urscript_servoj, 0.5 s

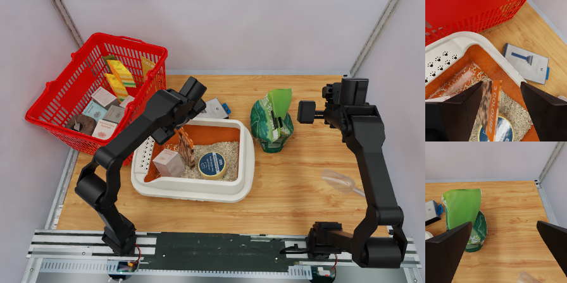R joints 0 71 74 -44 0 1, 354 -309 271, 75 -1 -67, -2 -100 0, 86. L joints -35 98 95 -67 -23 -75, 351 139 204, 48 14 -87, 63 -74 23, 49. Camera -158 2 945, 50 3 -86, 2 -100 -2
servoj([-0.0030, 1.2397, 1.2834, -0.7747, 0.0063, 0.0149]) # right
rq_move(0) # right
servoj([-0.6139, 1.7127, 1.6537, -1.1641, -0.3989, -1.3074]) # left
rq_move(110) # left

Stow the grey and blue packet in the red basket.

servoj([-0.4457, 1.8373, 1.9083, -1.1685, -0.3833, -1.0011]) # left
rq_move(107) # left
